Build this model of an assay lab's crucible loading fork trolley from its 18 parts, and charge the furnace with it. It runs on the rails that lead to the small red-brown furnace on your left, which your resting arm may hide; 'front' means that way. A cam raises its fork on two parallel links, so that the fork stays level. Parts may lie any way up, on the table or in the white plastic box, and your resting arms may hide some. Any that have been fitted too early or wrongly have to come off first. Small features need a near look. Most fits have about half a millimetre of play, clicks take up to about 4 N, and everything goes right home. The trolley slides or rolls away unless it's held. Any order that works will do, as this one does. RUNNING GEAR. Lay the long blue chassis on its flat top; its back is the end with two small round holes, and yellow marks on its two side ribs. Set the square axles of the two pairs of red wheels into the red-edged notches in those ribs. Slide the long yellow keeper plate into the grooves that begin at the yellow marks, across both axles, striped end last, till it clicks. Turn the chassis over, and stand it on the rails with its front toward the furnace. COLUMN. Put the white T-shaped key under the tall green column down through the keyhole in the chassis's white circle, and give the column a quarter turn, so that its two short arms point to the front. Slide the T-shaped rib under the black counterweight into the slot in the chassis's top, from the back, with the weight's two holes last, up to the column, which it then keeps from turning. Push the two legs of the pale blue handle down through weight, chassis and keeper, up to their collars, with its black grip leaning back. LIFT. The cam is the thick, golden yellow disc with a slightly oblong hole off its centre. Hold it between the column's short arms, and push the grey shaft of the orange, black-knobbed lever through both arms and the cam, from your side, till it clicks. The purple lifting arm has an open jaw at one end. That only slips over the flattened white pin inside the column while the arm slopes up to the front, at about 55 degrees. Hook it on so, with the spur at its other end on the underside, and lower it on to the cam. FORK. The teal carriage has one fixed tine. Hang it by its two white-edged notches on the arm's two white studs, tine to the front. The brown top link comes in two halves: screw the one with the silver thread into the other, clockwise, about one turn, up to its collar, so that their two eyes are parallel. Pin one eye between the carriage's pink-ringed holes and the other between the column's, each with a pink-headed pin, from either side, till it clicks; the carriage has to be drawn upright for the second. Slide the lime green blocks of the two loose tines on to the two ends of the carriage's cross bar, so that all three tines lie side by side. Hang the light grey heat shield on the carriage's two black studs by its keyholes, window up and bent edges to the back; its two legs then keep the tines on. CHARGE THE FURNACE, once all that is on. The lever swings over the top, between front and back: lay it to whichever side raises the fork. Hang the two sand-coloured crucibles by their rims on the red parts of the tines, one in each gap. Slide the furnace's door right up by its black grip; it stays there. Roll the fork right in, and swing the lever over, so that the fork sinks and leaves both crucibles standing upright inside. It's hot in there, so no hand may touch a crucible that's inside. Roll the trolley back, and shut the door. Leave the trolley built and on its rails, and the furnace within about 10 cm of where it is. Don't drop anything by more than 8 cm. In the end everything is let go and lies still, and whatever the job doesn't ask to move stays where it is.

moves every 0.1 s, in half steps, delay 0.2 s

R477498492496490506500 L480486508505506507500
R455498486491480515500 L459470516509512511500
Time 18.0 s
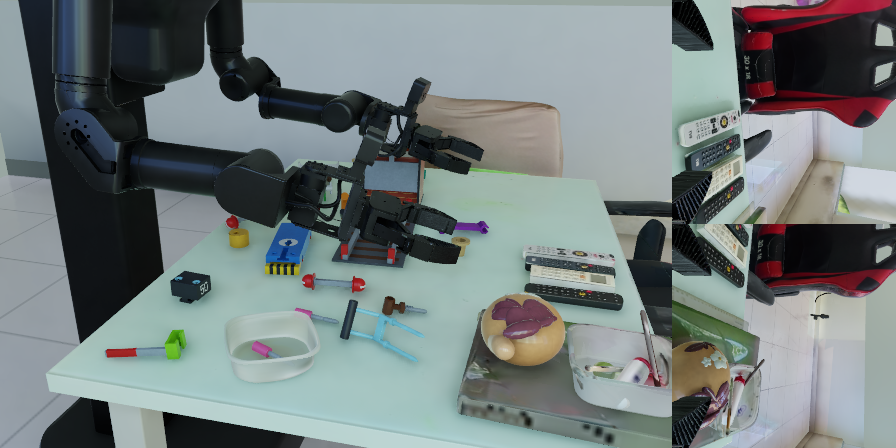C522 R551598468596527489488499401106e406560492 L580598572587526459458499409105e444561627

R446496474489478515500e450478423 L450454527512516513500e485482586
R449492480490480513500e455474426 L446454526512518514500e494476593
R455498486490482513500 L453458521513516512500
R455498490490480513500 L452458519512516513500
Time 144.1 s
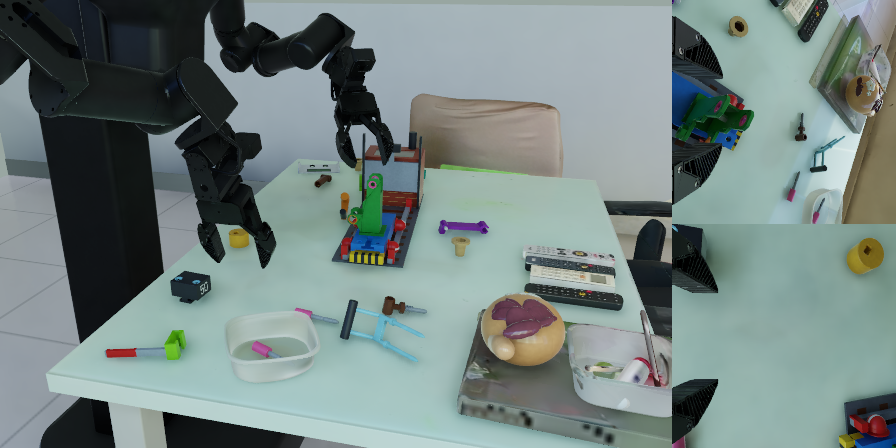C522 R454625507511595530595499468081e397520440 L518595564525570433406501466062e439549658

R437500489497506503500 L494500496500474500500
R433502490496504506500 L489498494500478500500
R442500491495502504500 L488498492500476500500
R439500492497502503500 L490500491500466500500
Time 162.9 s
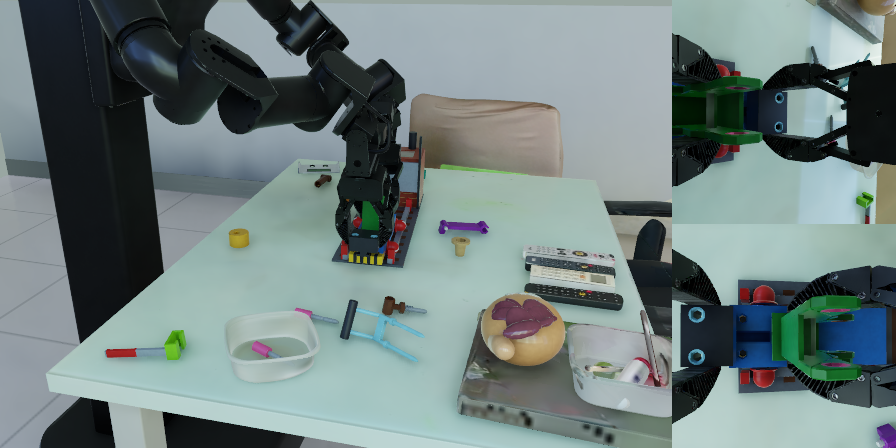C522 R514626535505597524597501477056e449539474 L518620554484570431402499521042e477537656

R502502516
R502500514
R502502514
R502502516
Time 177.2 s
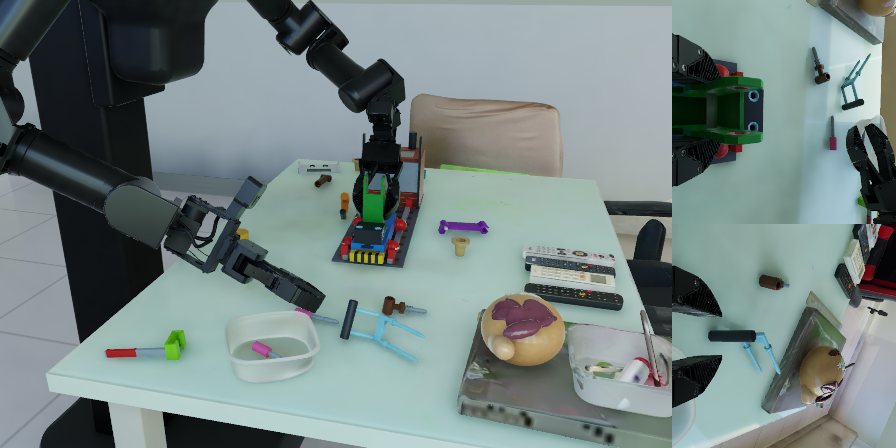C522 R494628474587544476491466406037e369549487 L519620554485570431402499521042e477537656

R513508499
R512508497
R506506500
R501504502
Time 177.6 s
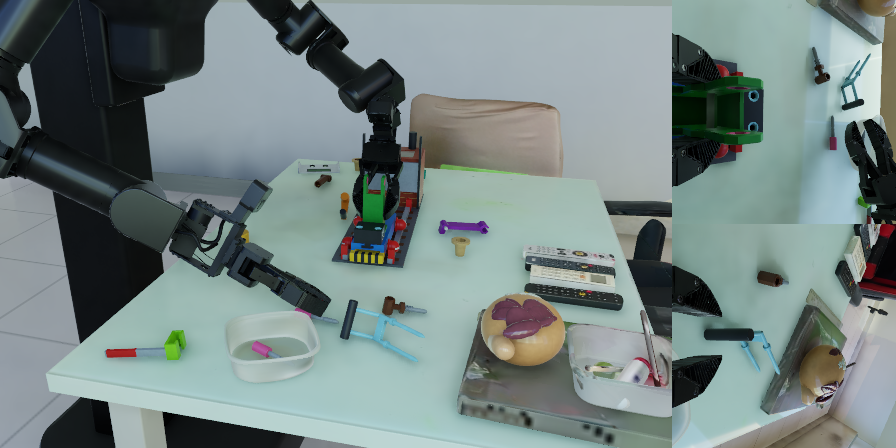C522 R497629474587544476491466406037e371550487 L519620554485570431402499521042e477537656

R499504503
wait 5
R516508496
R527514493500502500500
R529510492
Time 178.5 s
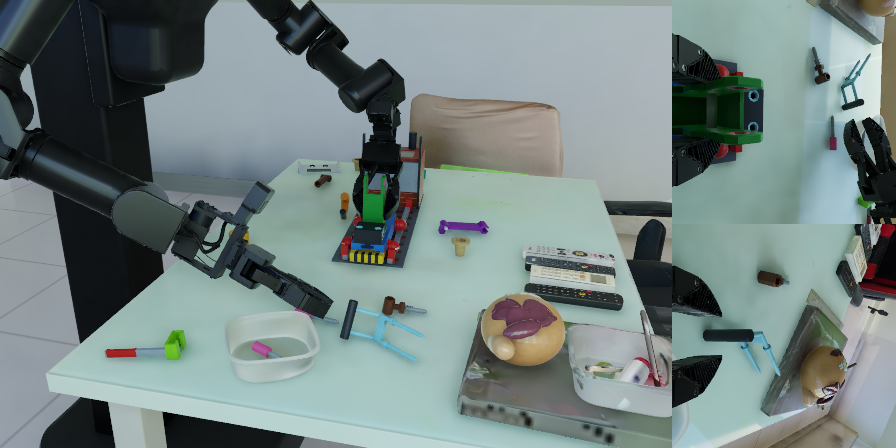C522 R498630474586544476491467406037e373551487 L519620554485570431402499521042e477537656

R523510493
R519510493
R516508496
R514506497
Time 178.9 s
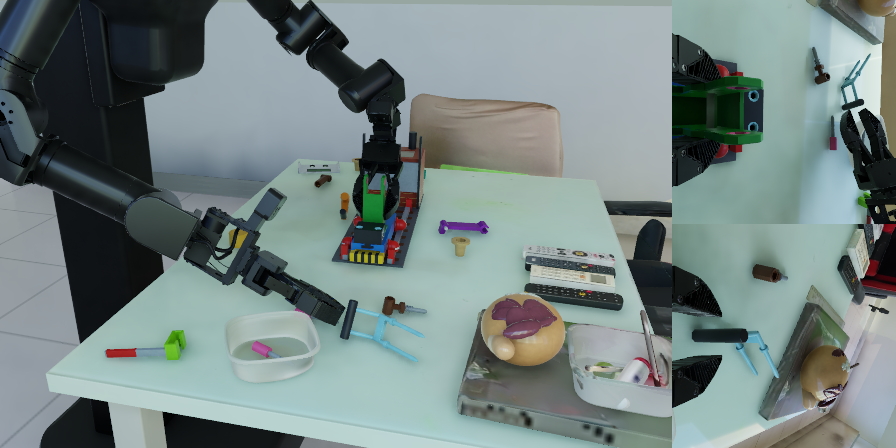C522 R502632472586544475490467406037e377553488 L519620554485570431402499521042e477537656

R510504498
R509504496
R512506497
R511506496
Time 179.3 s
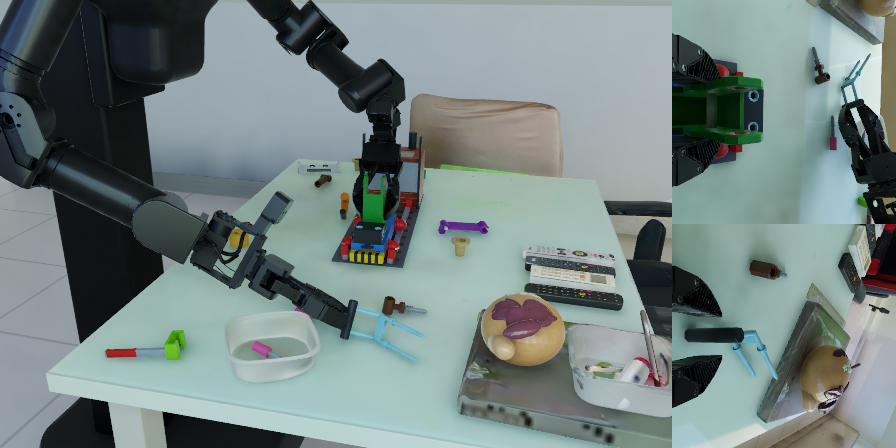C522 R505633472586544475490467406037e380554488 L519620554485570431402499521042e477537656

R508504499500500500463
R502502499500500500463
R500500500500500500473
R500500500500500500486
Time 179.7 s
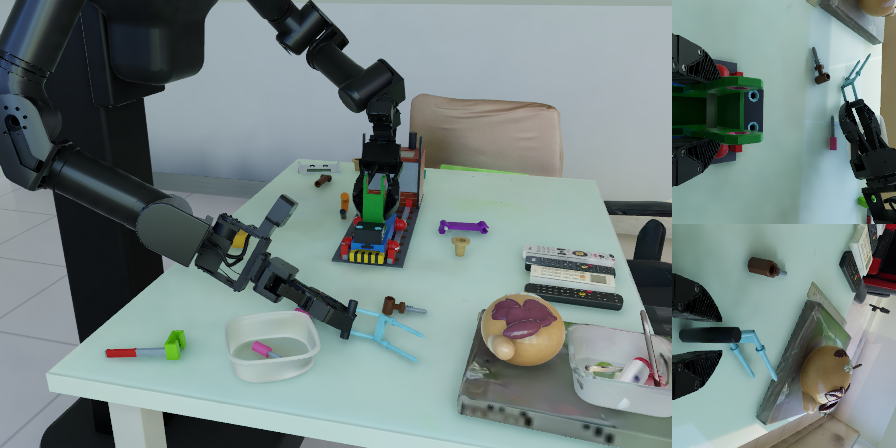C522 R506634471586544475490467406021e381555488 L519620554485570431402499521042e477537656

R500500500500500500486
R500500500500500500485
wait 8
R500470500
R500442500
R504412516509498507490
R504404531518496517490
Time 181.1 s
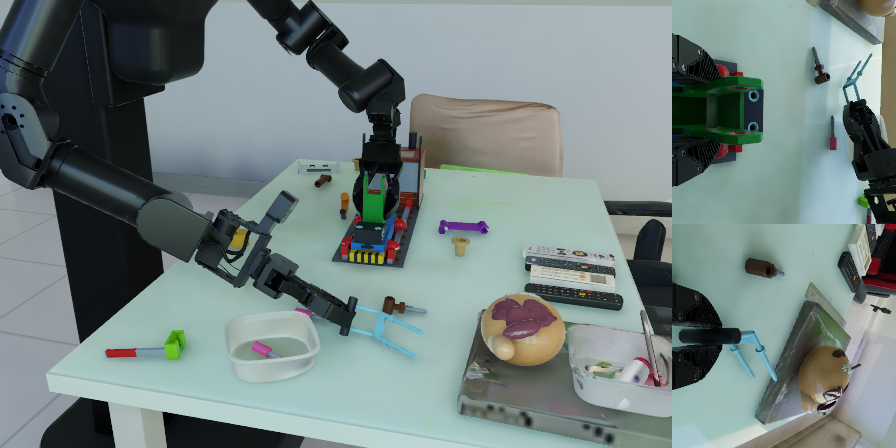C522 R507629471586544475490467406015e379554487 L519620554485570431402499521042e477537656

R510388541520494518490
R512392545522494521490
R514406546522494523490
R520416544523496521490
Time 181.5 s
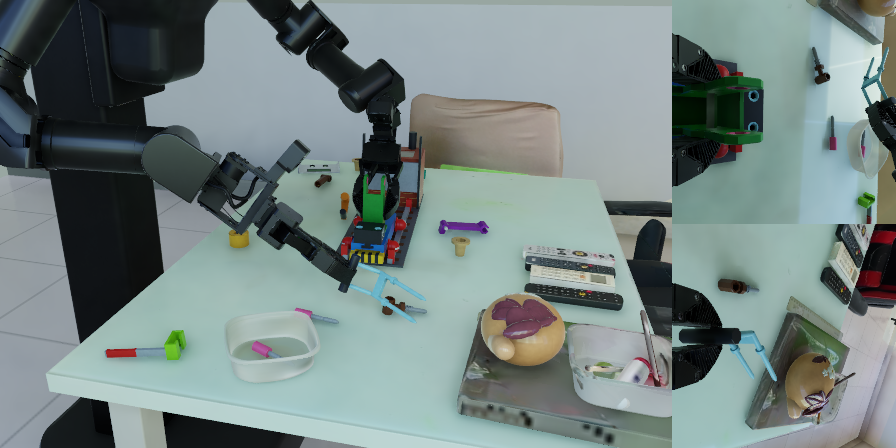C522 R506615478579560484496479402015e376551484 L519620554485570431402499521042e477537656

R520434544523496521490
R520448544523496521490
R521460541523496521490
R522468543523496521490
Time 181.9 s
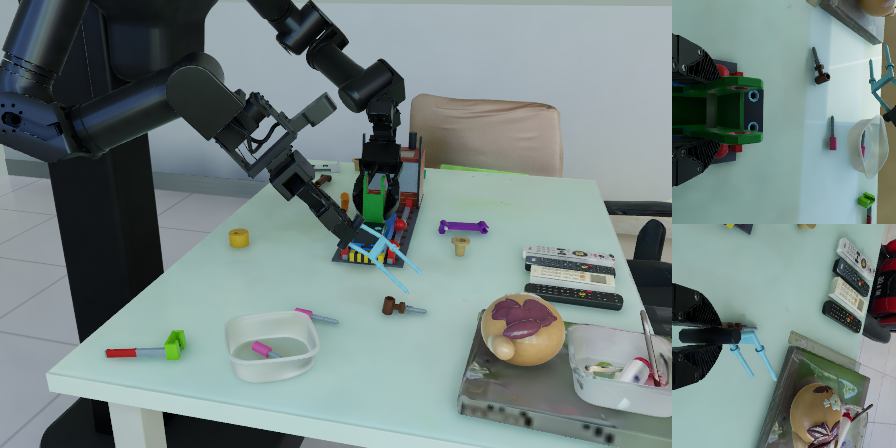C522 R507602489566575500503497400015e388556484 L519620554485570431402499521042e477537656

R519478542524496523490
R510486535525496531490e598466411
R510484541529496536490e607464424
R512480547533496539490e610458432
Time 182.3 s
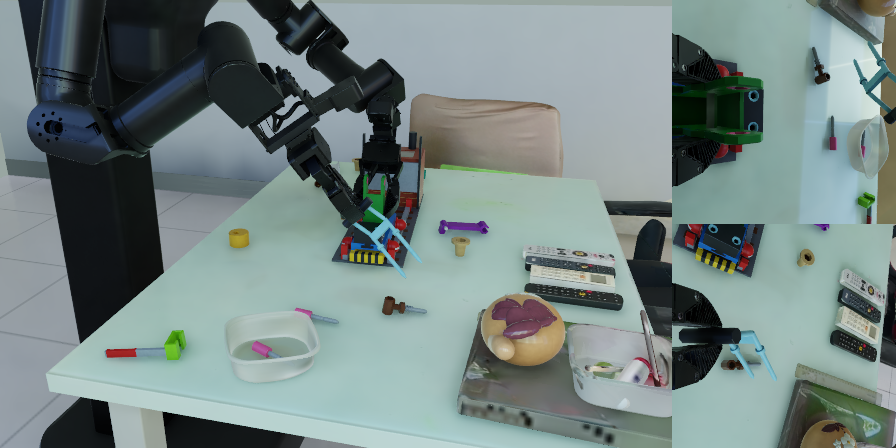C522 R509599500554583515506515401015e407557481 L519620554485570431402499521042e477537656

R514478550535496540490e606450431
R513480549534496540490e598444432
R512488540528496538490e587442443
R512496534522494532490
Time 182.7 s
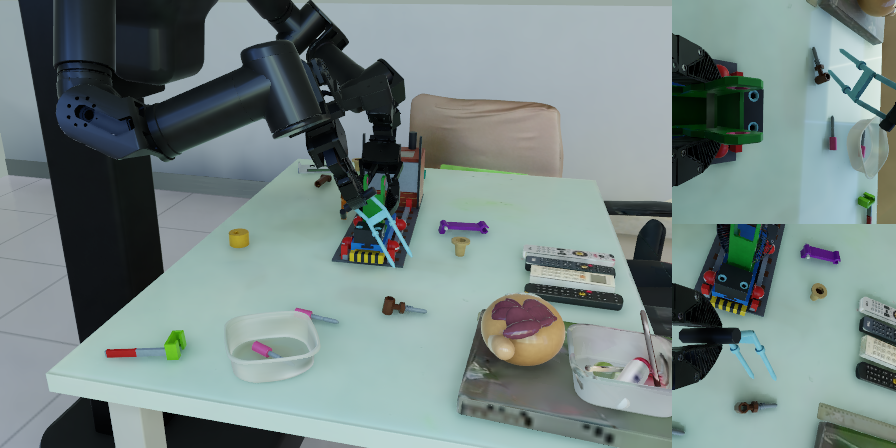C522 R511595513533587538503539408015e422550471 L519620554485570431402499521042e477537656

R509492539522494528490
R510488541521496526490
R509482544524494527490e565452489
R509480544524494527490e568448492
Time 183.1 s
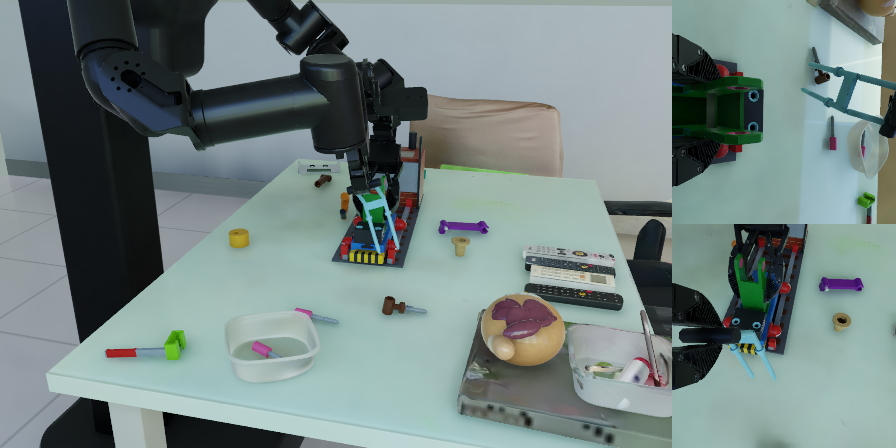C522 R512592522513583554497555417015e437541466 L519620554485570431402499521042e477537656

R508490514509498516490
R505490517508498514490
R505480533516496519490
R506484530515496516490
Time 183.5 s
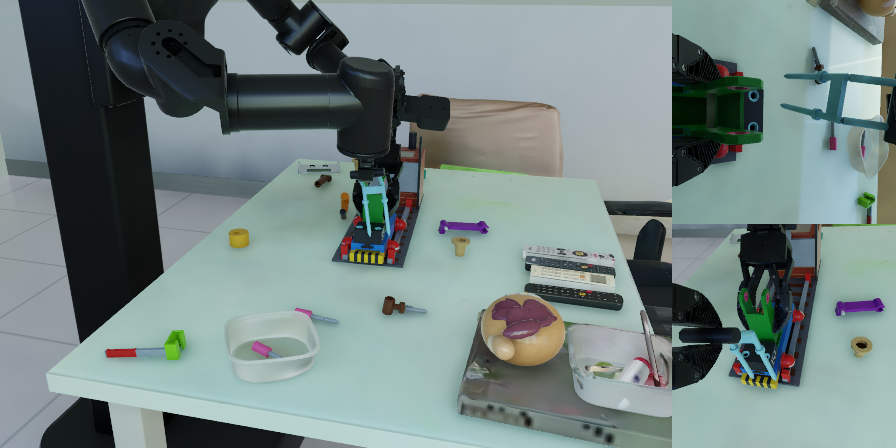C522 R513588529499576565490565425015e448534466 L519620554485570431402499521042e477537656

R506490519509498511490e535470507
R501494513506498510490e528470500
R503498501
R500506500
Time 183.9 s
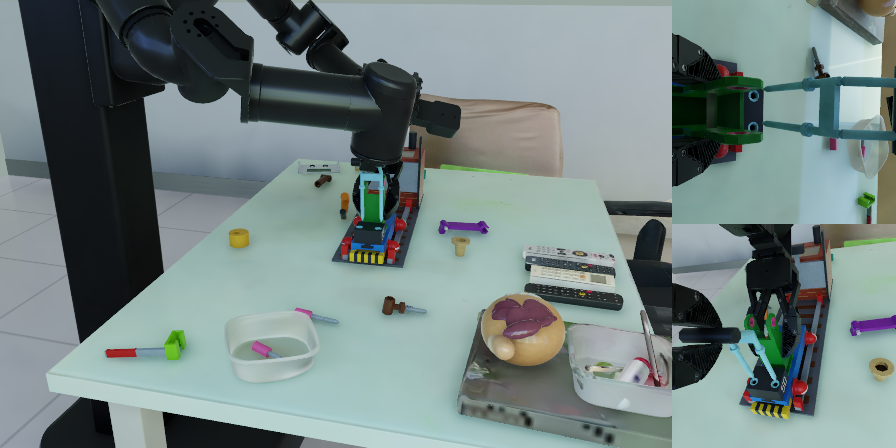C522 R514585535491569572484571431015e455530469 L519620554485570431402499521042e477537656

R499510503503498501490
R499514503
R503512501e507488497
R501504502e503488490
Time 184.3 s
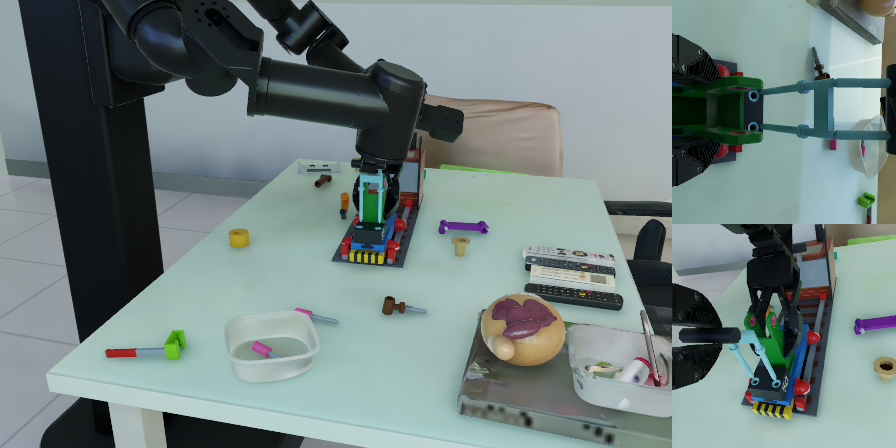C522 R514588535489568572484570431015e458528470 L519620554485570431402499521042e477537656

R499504492
hold
hold
hold
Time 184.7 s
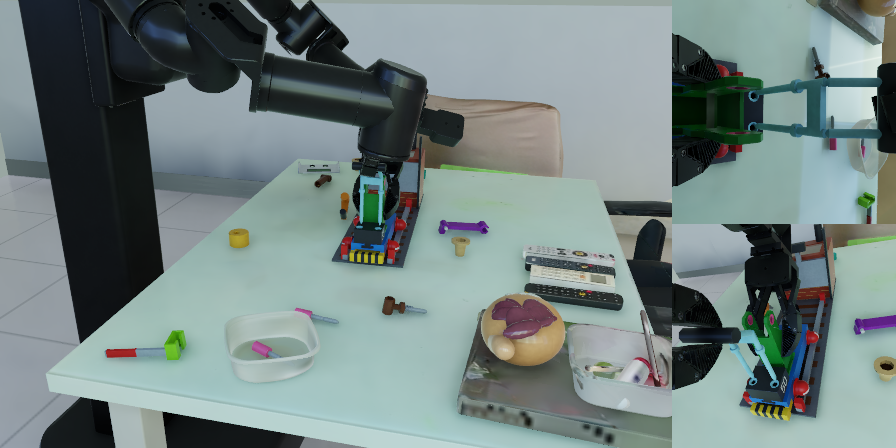C522 R514588535489568573484571431015e458527470 L519620554485570431402499521042e477537656

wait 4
R496500501
R493500503
R494502502
R496504501e494494485
R501508502e497490486
R501514497
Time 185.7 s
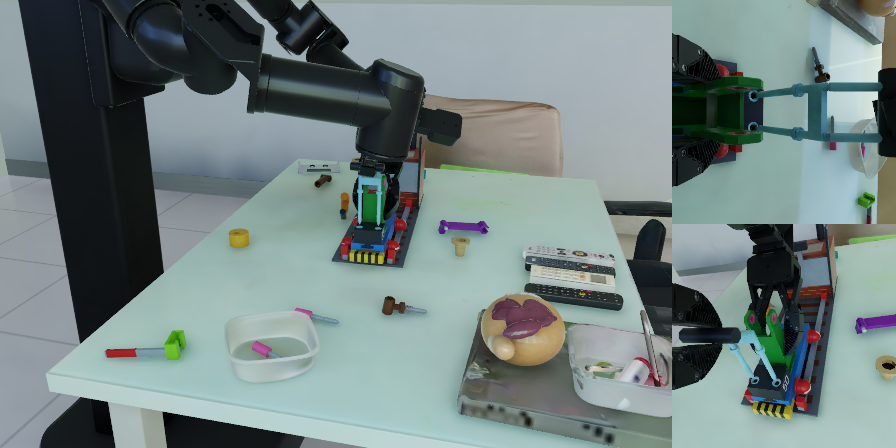C522 R513588535489568573484571432015e457527469 L519620554485570431402499521042e477537656

R502512499
R500510504
R500512504e498496494
R499512503e498492490
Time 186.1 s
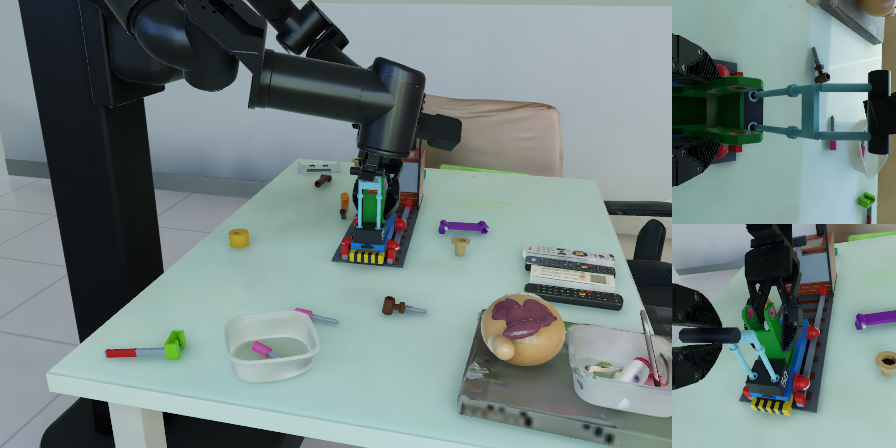C522 R514591535489569572485570431015e458525468 L519620554485570431402499521042e477537656

R501512497
R500514500
R501510502
R501508502e499494492
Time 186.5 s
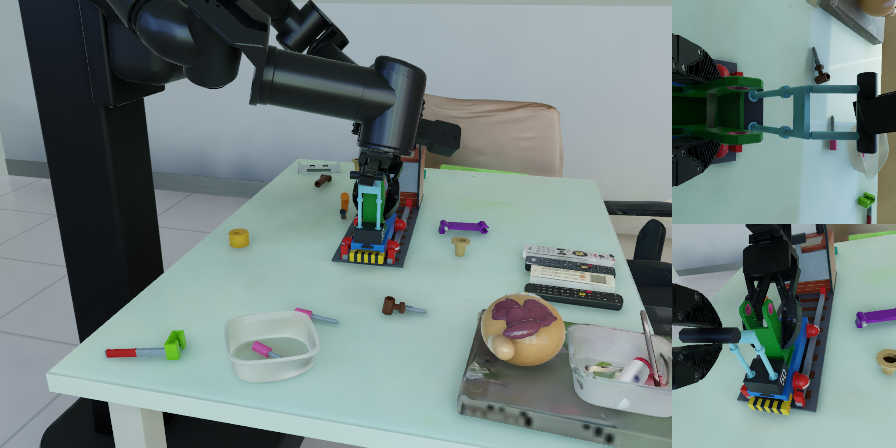C522 R513593535489568572485571431015e459524468 L519620554485570431402499521042e477537656

R501512502e501490491
R500510500
R500510500
R500514500
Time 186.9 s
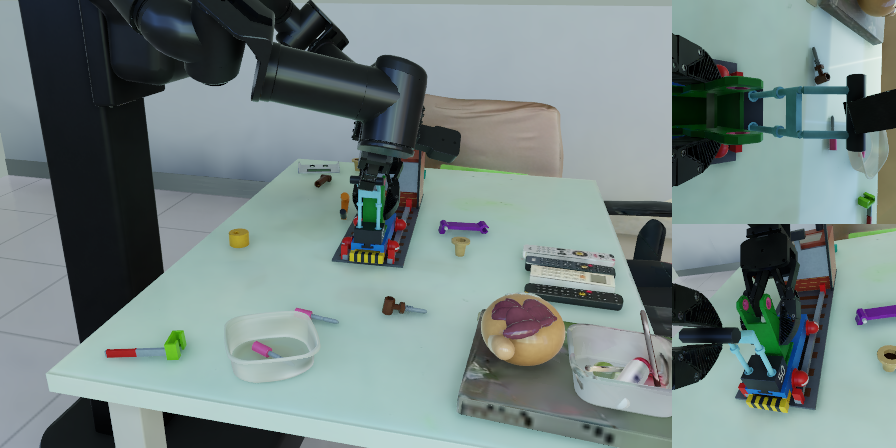C522 R513595535489568572485571431015e460523468 L519620554485570431402499521042e477537656

R501512502
R501512502e500492494
R501512502e501490493
R500510500
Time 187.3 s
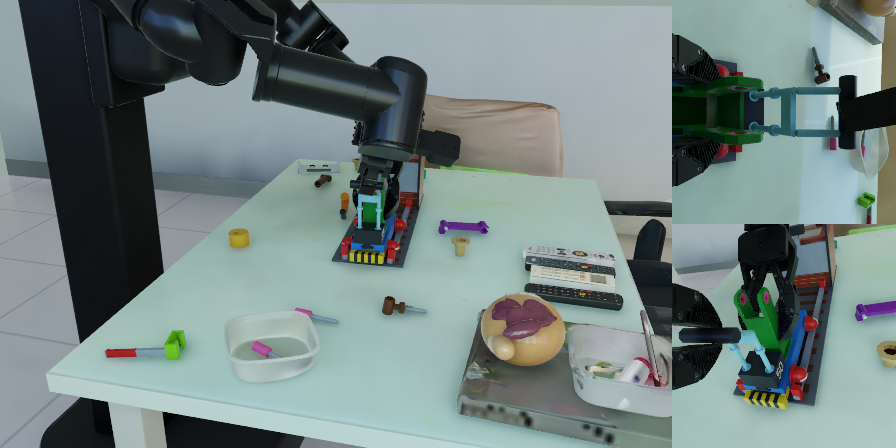C522 R514597535489568572485571431015e460523469 L519620554485570431402499521042e477537656

R500512500
R500516500
R501512502e500496496
R501512502e500494496
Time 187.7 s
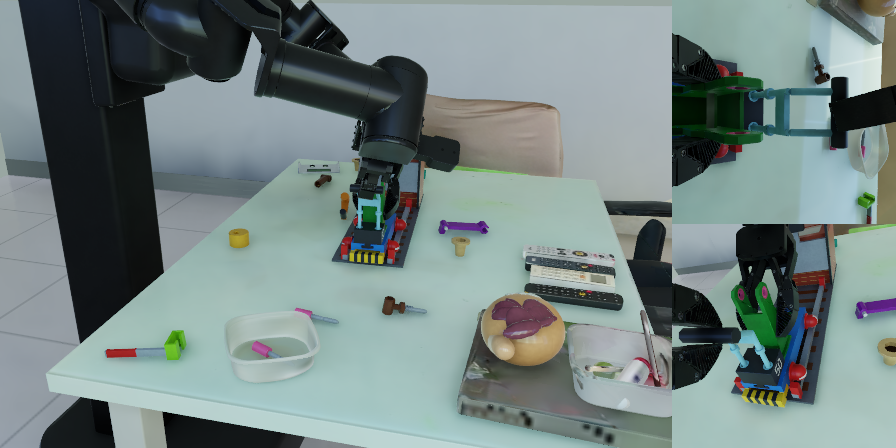C522 R514599535489568572485571431015e461522469 L519620554485570431402499521042e477537656

R500512500
R500512500
R500512500
R500514500e499498498
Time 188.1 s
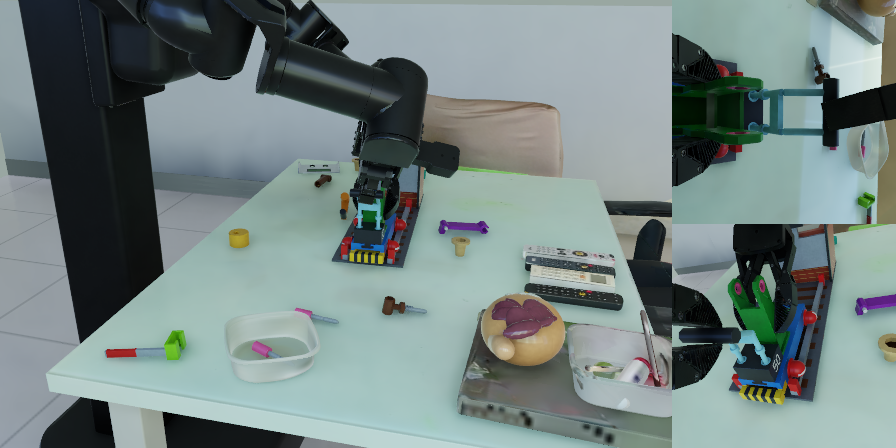C522 R513602535489568572485571431015e462521470 L519620554485570431402499521042e477537656

R501514502e500496496
R500514500
R500514500e500500500
R500510500
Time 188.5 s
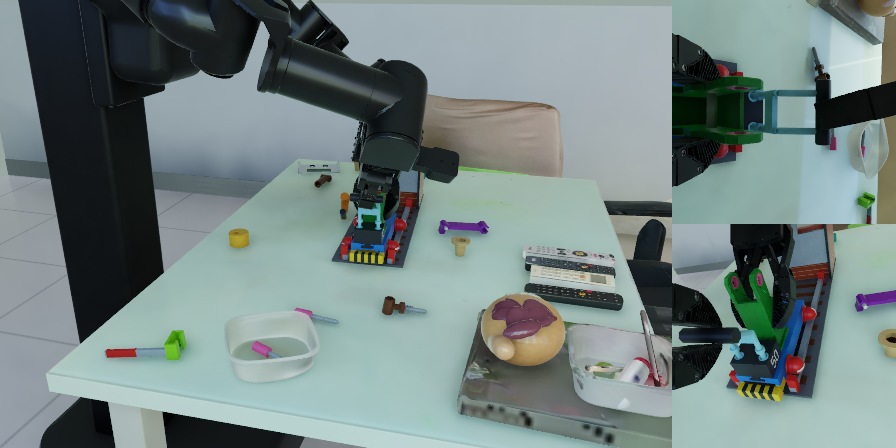C522 R513604535489568573485571431015e463521470 L519620554485570431402499521042e477537656

R501508502
R501508502
R500508500e499498496
R500508500e498496494
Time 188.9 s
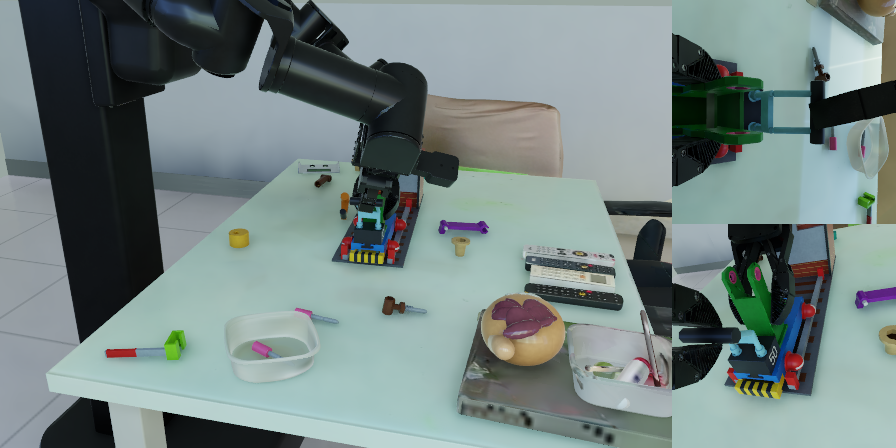C522 R513606535489568572485571431015e464521471 L519620554485570431402499521042e477537656

R500504500
hold
hold
hold
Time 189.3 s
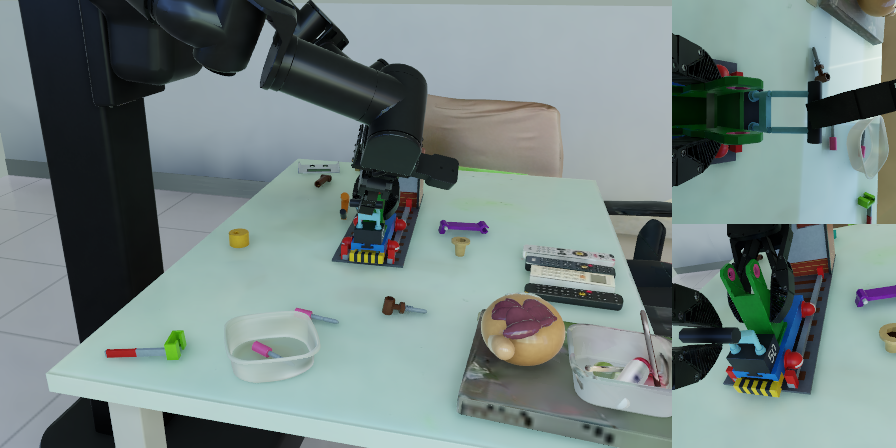C522 R513607535489568573484571431015e464520471 L519620554485570431402499521042e477537656

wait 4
R500502500499502498514 L501502502503500501514
R500502500499502498512 L501502502503500501512
R500502500500500500510 L501502502500500500510
R501496502 L501496497
R501496502
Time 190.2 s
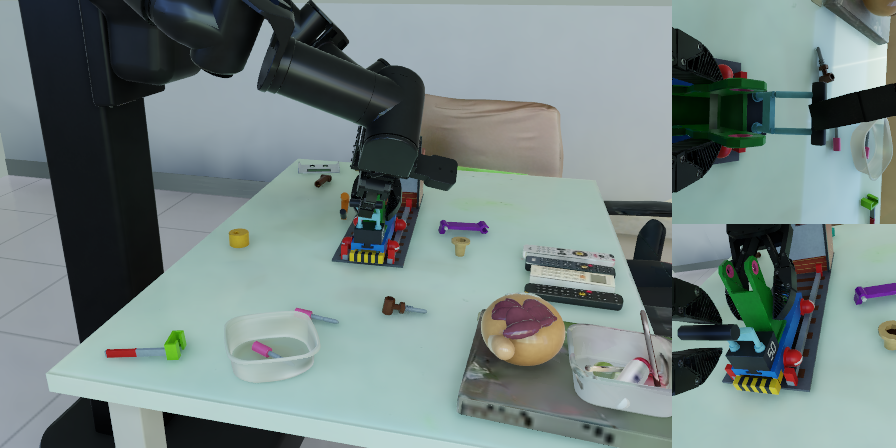C522 R513607535490569572484570431024e463521471 L519621555485571432402499521051e477537656

hold
hold
hold
hold
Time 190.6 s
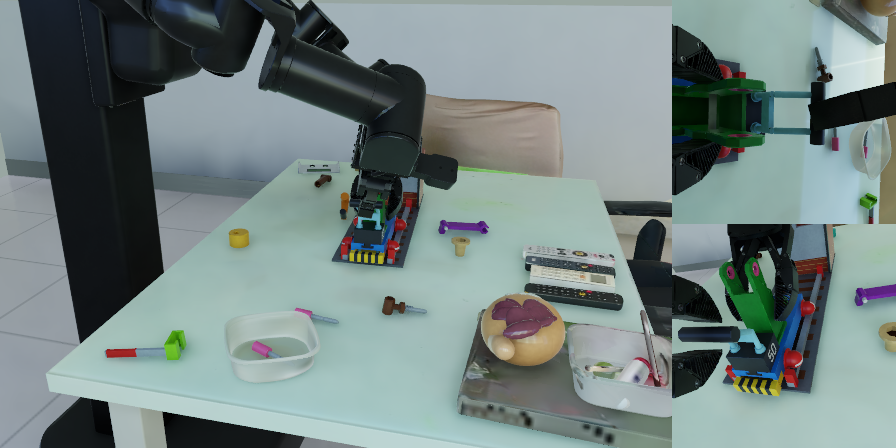C522 R513607535490568572485571431026e463520470 L519621555485571431402499521052e477536657

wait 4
R503484486 L503480518
R505470470 L509462537
R508470467 L509458559506498498500
R506476478 L501462562508498499500
R503482486 L498470553508500499500
R503490490 L489486558514498497489
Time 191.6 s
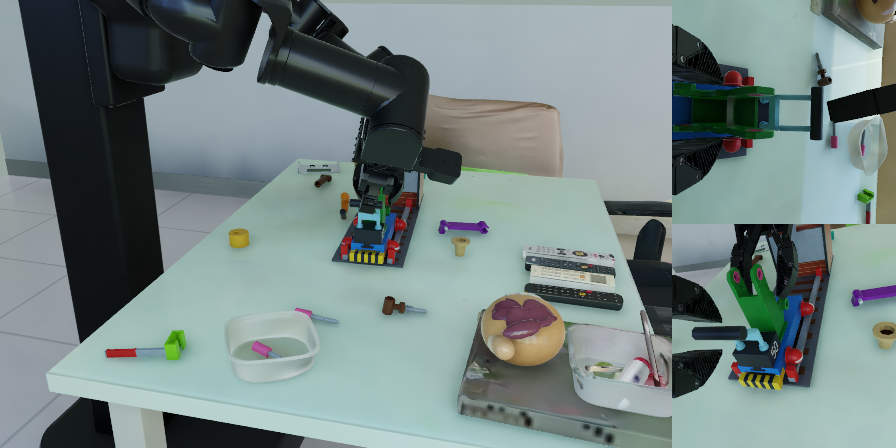C522 R514603530490569572484570431026e463518468 L520614563485572432402499520052e477531663

R501494497 L478498567520498496489
L476502568521498498492
Re505486496 L475504566520498496500
Re505484496 L472508570524496495500
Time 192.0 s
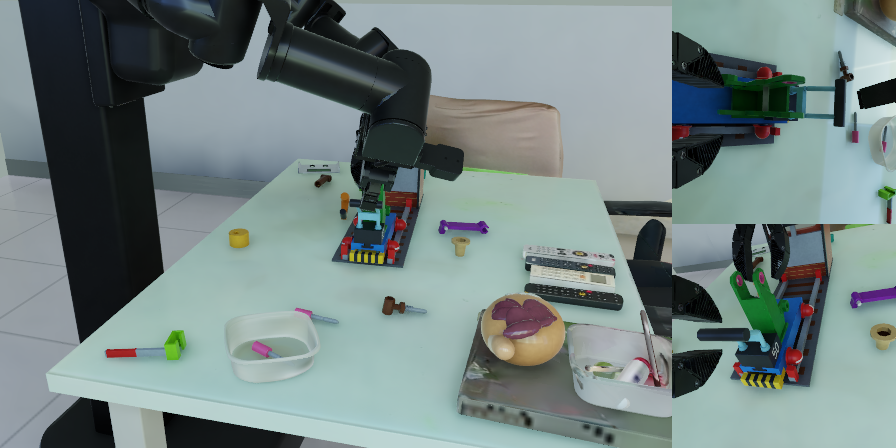C522 R514601529490568572484571431026e463517468 L518611577488580442402499518043e474522672

R500502494 L471510568524496497500
L469508567523498497500
L470510570523498497500
L471510566523498497500
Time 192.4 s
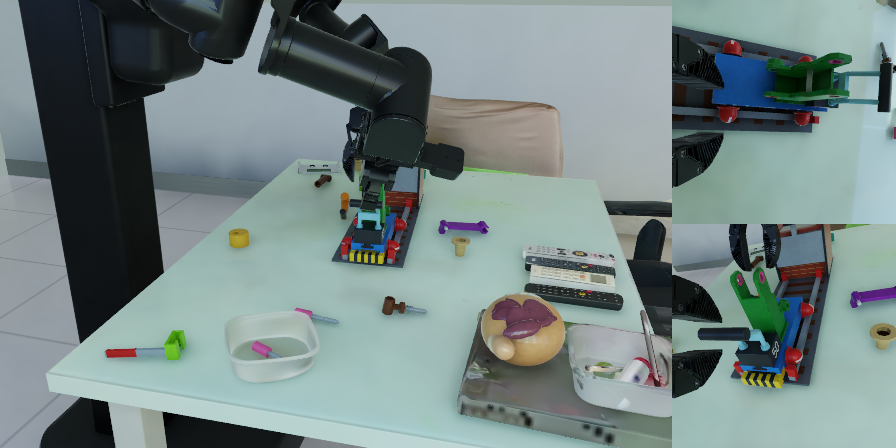C522 R514601528490569572485570431026e464515467 L513612591492589455401499515043e472515677

L471512561522498495500
L472510559520498496500
L473510552517498500500
L480510541514498498500
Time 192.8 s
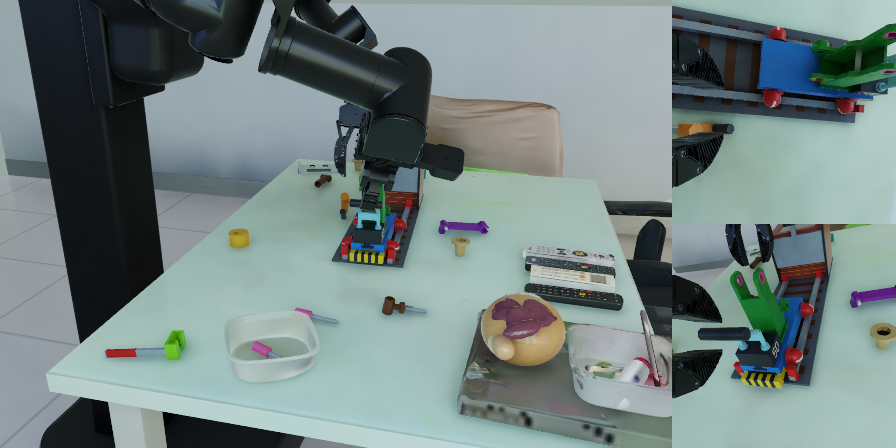C522 R514601529490569572484570431026e464515467 L509614602496595468401500513043e470510680

Re503488497 L483512533512498497500
Re505486496 L484510526510500498500
R498504494 L487508522508500499500
L491506515
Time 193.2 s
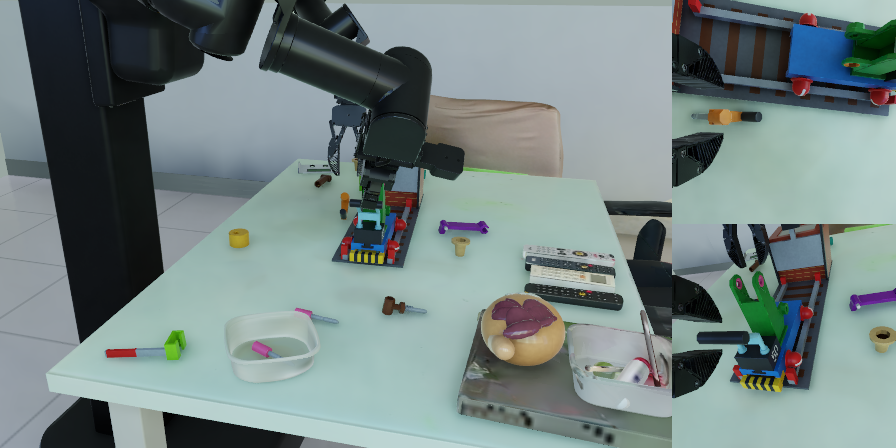C522 R514601529490569572485571431026e464514467 L506616610498597477401500512043e469508681

L493510509
L495514504
L496518501
L497518497
